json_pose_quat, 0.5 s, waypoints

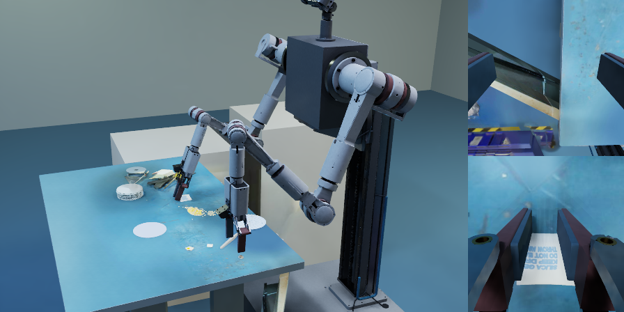R 488 -209 18, 36 -1 -93, -3 -100 0, 21. L 478 408 127, 2 0 -100, 3 -100 0, 78. Camera 945 1676 883, -32 -88 -34, -94 34 0
{"right": {"position": [0.488, -0.209, 0.018], "rotation": [0.002, 0.983, -0.013, 0.184], "gripper": 0.021}, "left": {"position": [0.478, 0.408, 0.127], "rotation": [0.002, 1.000, 0.014, 0.008], "gripper": 0.078}}

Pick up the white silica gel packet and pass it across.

{"right": {"position": [0.456, -0.209, 0.017], "rotation": [0.009, 0.982, -0.047, 0.182]}, "left": {"rotation": [0.003, 1.000, 0.014, 0.008]}}
